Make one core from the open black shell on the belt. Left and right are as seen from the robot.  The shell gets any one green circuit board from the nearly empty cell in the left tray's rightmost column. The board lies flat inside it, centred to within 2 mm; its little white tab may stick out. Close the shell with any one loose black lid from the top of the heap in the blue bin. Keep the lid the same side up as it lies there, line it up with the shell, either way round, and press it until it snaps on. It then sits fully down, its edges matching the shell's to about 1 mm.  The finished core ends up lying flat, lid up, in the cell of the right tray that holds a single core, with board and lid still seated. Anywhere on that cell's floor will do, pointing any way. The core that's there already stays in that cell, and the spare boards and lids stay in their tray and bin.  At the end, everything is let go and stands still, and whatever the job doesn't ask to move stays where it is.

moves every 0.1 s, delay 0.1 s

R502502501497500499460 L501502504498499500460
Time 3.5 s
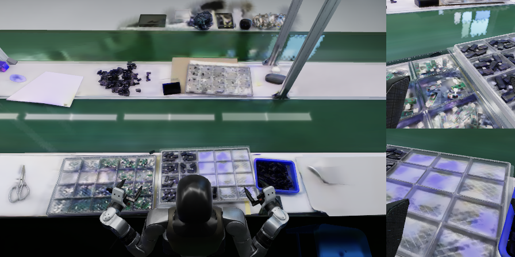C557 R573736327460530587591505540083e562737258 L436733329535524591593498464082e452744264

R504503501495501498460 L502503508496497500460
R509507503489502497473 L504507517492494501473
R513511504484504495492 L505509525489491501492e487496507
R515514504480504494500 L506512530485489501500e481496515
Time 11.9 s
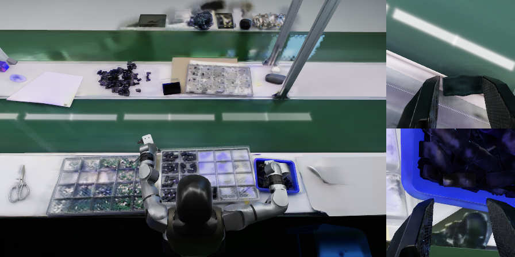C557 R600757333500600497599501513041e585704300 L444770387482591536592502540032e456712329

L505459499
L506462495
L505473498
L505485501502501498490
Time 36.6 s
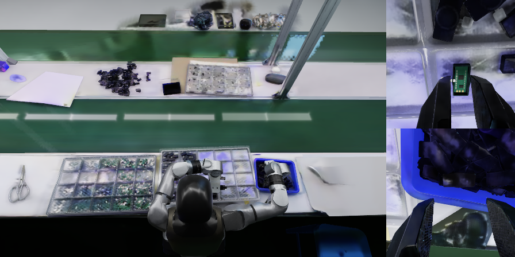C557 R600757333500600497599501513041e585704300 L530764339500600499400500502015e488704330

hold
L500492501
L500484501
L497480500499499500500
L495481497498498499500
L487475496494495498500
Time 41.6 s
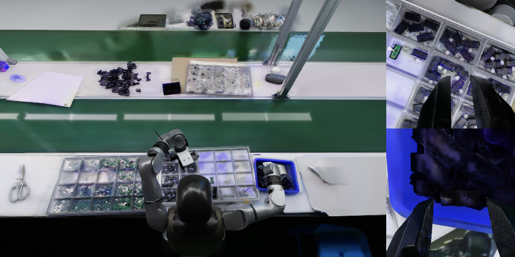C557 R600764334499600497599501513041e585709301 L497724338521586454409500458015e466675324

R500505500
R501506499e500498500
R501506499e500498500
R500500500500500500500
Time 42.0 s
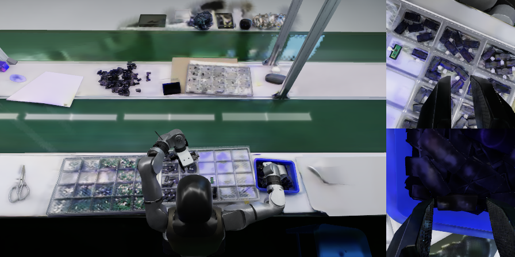C557 R601765335500600498599500513041e584709301 L497724338521586454409500458015e466675324

hold
hold
hold
hold
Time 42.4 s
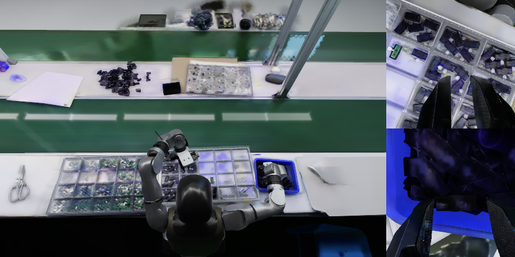C557 R601765335501600498599499513041e584708301 L497724338521586454409500458015e466674324

Le505498499
R500500500500500501460 Le505498499
R500500500500500501460
R500501500500500500470
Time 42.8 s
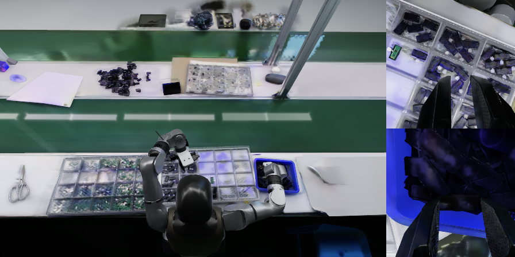C557 R601765335500600498599500513031e584708301 L497723338521586454409500458015e467674324

R500501500500500500470
R500500500500501500470
R500493499
R499486500
R499474500
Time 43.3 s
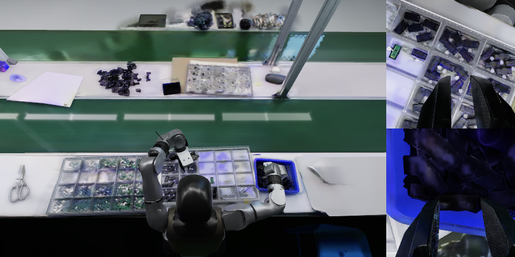C557 R601764335501600498599500512031e585707301 L497724338521586454409500458015e467674324

R499467500
R498463498
R496464497
R497479496
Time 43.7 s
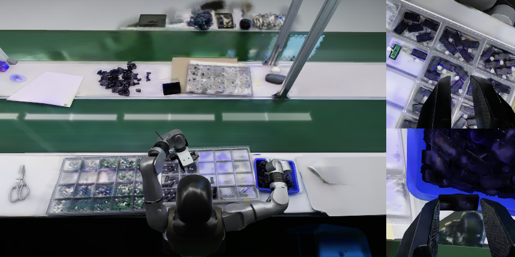C557 R600750336499600500599501512031e585700301 L497724338521586454409500458015e467674324

R500493496
R502501497
hold
hold
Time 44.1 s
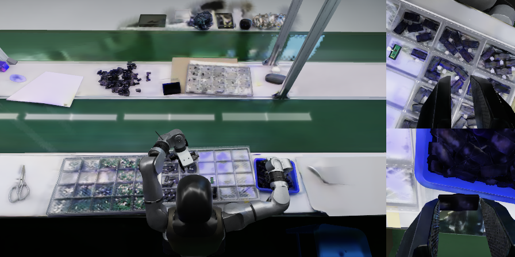C557 R599748335500600498599501512031e585698301 L497724338521586454409500458015e467674324

hold
hold
hold
hold
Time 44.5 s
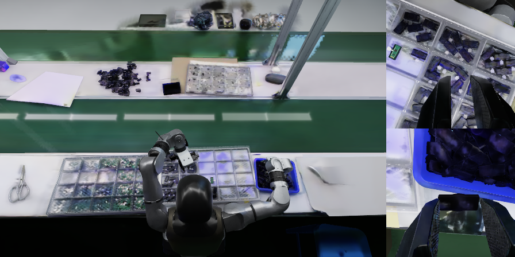C557 R600748335500600498599500512031e585698301 L497724338521586454409500458015e467674324

hold
R494502503500496501490e500501501
R479508510499488502490e498504507
R458516519498477503490e495509515
R436522525497465504490e490512524
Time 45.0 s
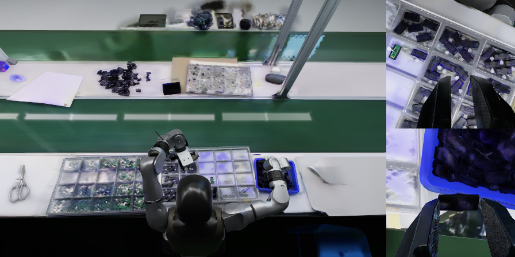C557 R593750339499600497597501525031e583699304 L497724338521586454409500458015e467674324

R418523523497455504490e486512529
R407520517498448503490e480510533
R402515506499444502490e476508534
R407510495501443501490e472504532
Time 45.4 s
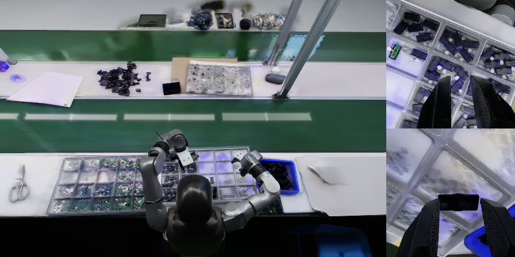C557 R562757348497600495564506576031e577703315 L497724338521586454409500458015e467674324

R418506485502446499490e471500529
R434503478502452498490e472497524
R451502477501462498490e476497518
R472502482501476498490e485498511
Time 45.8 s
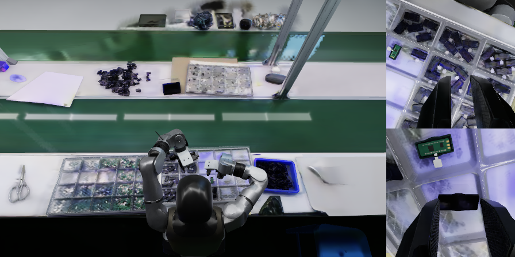C557 R538758344500600498515502599031e569703324 L497724338521586454409500458015e467674324

R487502490500488499490e492499505
R495501495499496500490
R497500498
R496499498
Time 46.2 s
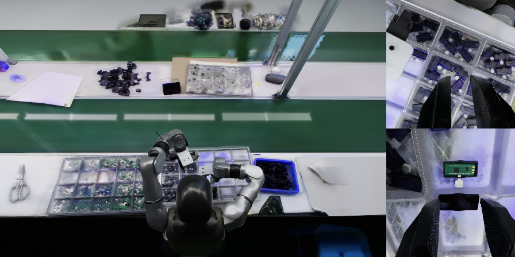C557 R534759341502600498500502600031e566703326 L497724338521586454409500458015e467674324

R496499498
R497499499
R498499499
hold
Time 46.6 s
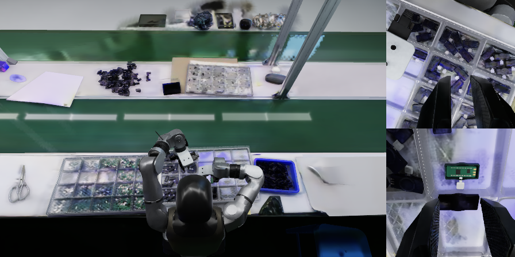C557 R533758341502600498500502600031e566703326 L497724338521586454409500458015e467674324

hold
hold
hold
R498501501
R496503501
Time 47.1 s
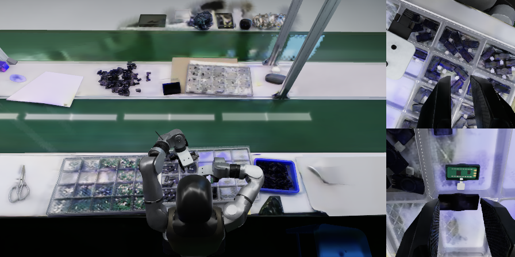C557 R533758341501600498499502600031e566703326 L497724338521586454409500458015e467674324

R496504502
R496504502
R497505502
R498505501
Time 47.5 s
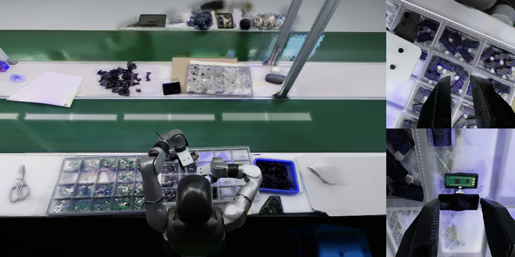C557 R531759341501600498498502600031e564704327 L497724338521586454409500458015e467674324

R499505501
R498506501
R498506502500500499490e496498502
R499505502e497496502
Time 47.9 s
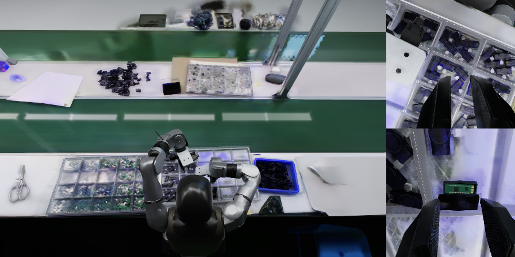C557 R529761343501600499498501600031e563704328 L497724338521586454409500458015e467674324

R500505498
R500507498
R500506499
R501508499
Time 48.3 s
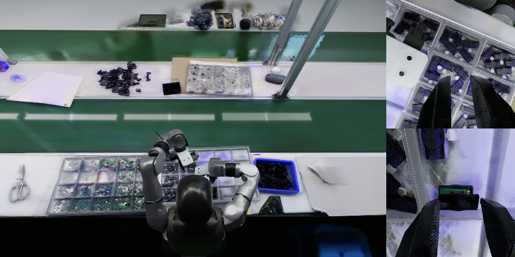C557 R529762342501600499498501600031e562704328 L497724338521586454409500458015e467674324

R501508499
R501507499
R501506499
R502505500
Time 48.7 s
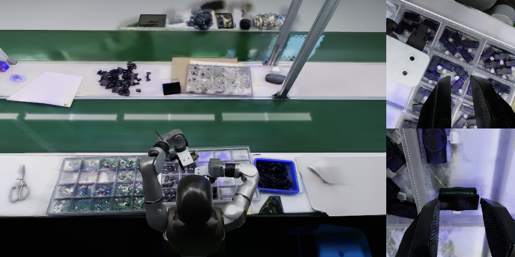C557 R529763342501600498498502600031e562705328 L497724338521586454409500458015e467674324

R502506500e500496500
R502506500e500496501
R502506497
R502506498
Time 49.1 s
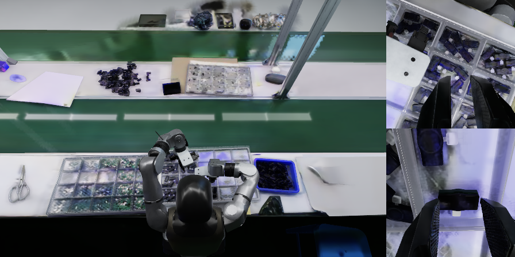C557 R529765343501600499498501600031e561704328 L497724338521586454409500458015e467674324

R502505499
R502505499
R502506498
R502507498
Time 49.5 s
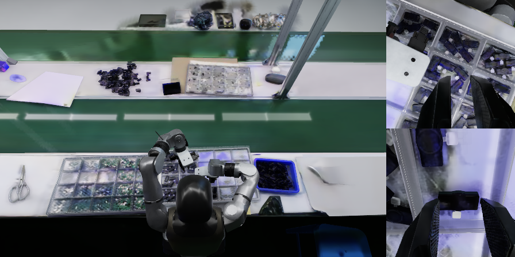C557 R529765343501600499498501600031e561704328 L497724338521586454409500458015e467674324

R502508498
R500500500500500500490
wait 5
R501499500
R501497500
R501495500
R501494500
R501495499
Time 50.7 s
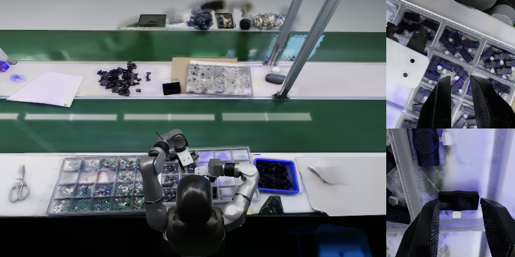C557 R529764343501600500498500600031e561704328 L497724338521586454409500458015e467674324

R500497499
R500498500
hold
hold
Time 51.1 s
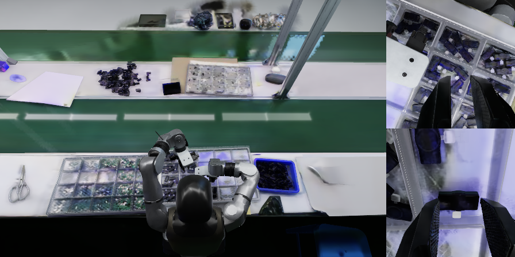C557 R529764343501600499498501600031e561703328 L497724338521586454409500458015e467674324

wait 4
R500501500
R500503500
R500504500
R500505500
R500505499
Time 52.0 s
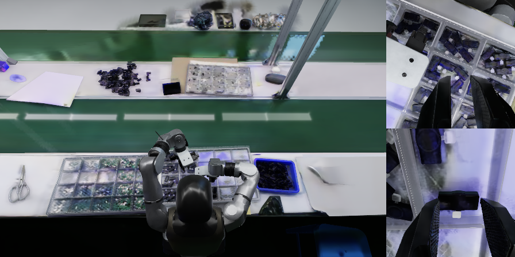C557 R529764343501600499498501600031e561703328 L497724338521586454409500458015e467674324

R500504499
R500503498500500500514
R500503499500500500507
R500503499500500500505
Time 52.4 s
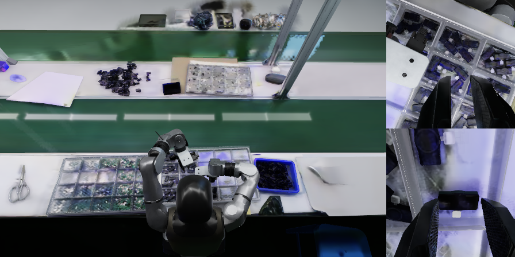C557 R529764343501600499499501600040e561704328 L497724338521586454409500458015e467674324

R500502499
R500502499
hold
R500493500
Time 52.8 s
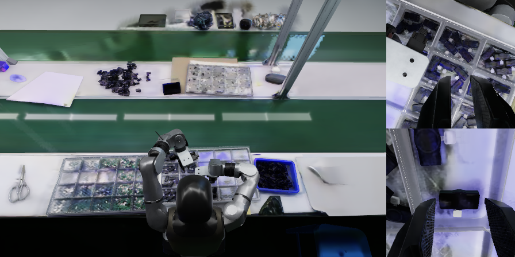C557 R529765343501600499499501600039e562703328 L497724338521586454409500458015e467674324

R500485500
R503474500
R506468499e505469496
R512465498e509465491
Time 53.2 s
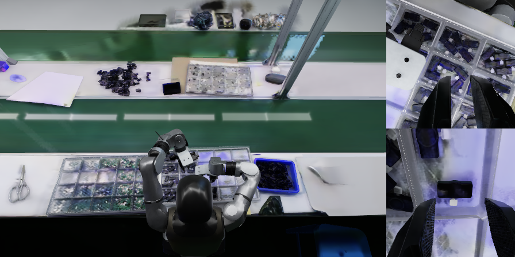C557 R530757344501600502499498600039e563698327 L497724338521586454409500458015e467674324

R516468495
R512482494496500500500
R505493496
R501500498
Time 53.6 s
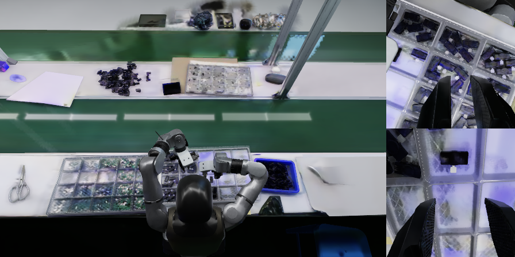C557 R534749343501600499498501600039e566690325 L497724338521586454409500458015e467674324

R501499501
R501498502
R501498502
R501498502
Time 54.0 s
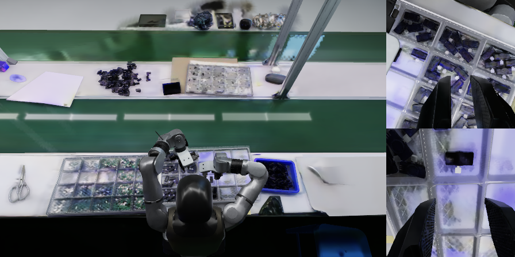C557 R534749342501600498498502600039e566690325 L497724338521586454409500458015e467674324

R501499502
hold
hold
hold
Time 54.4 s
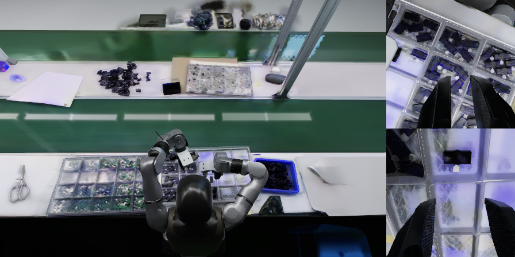C557 R534749343501600498499502600039e566690324 L497724338521586454409500458015e467674324

hold
hold
hold
hold
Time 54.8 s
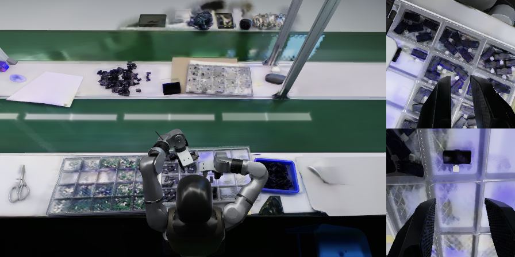C557 R534749343501600498499502600039e566690324 L497724338521586454409500458015e467674324

hold
hold
hold
hold
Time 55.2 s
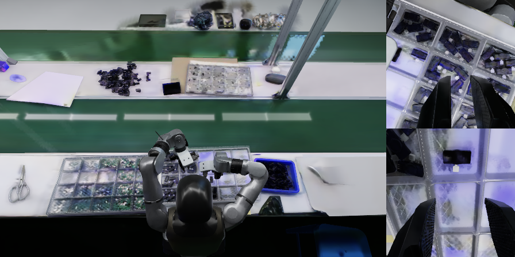C557 R534749343501600498499502600039e566690324 L497724338521586454409500458015e467674324

hold
hold
hold
hold
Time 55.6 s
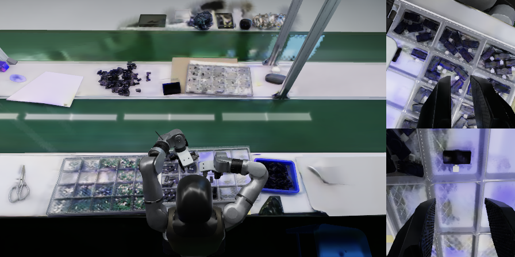C557 R534749343501600498499502600039e566690324 L497724338521586454409500458015e467674324

done
